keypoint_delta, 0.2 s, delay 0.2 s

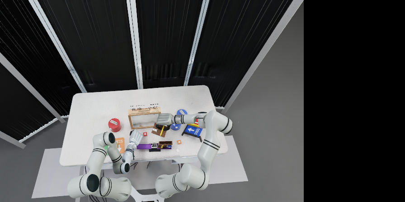R 57 1069 476, -9 88 -46, -96 4 28, 7, tips -13 101 101, -31 110 130, -29 87 77, -41 86 60, -60 81 54. L -150 1211 466, -17 98 11, 57 1 82, 34, tips 18 93 114, 42 121 139, 36 84 80, 49 85 63, 64 81 53. Camera 1233, -1 83 55, 100 1 0

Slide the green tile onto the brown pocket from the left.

R500500500493500502506499498i500499500l500500500 L499498502502499506497499496t500500499i500500500l500500500
